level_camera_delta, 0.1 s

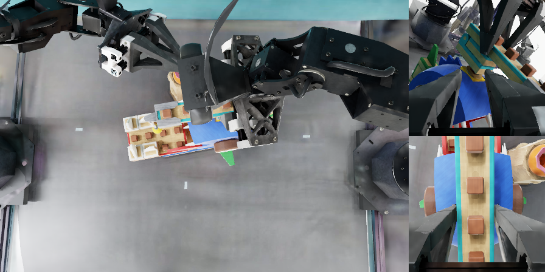R 34 476 109, -37 93 -2, -15 -4 99, 31. L -50 487 190, 89 -5 -46, -41 -54 -73, 20. Camera 721, 0 99 12, 100 0 0

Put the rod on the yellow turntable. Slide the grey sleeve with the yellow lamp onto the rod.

R501504500500500499469 L500500500500500500499
